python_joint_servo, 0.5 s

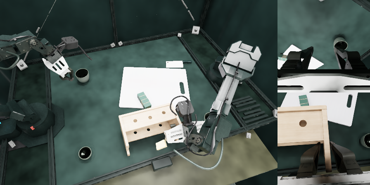R joints 41 40 -25 -28 108 133, -223 -88 77, 68 -3 -74, -4 -100 0, 29. L joints 29 -41 44 -1 72 2, 89 280 173, 12 -24 -96, 90 44 0, 55. Camera -461 150 705, 56 -19 -81, -31 -95 1
right.servo_j([0.719, 0.690, -0.443, -0.481, 1.879, 2.328])
right.gripper.move(0.029)
left.servo_j([0.504, -0.715, 0.766, -0.017, 1.255, 0.032])
left.gripper.move(0.055)

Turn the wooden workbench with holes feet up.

right.servo_j([0.756, 0.787, -0.506, -0.617, 2.002, 2.324])
right.gripper.move(0.030)
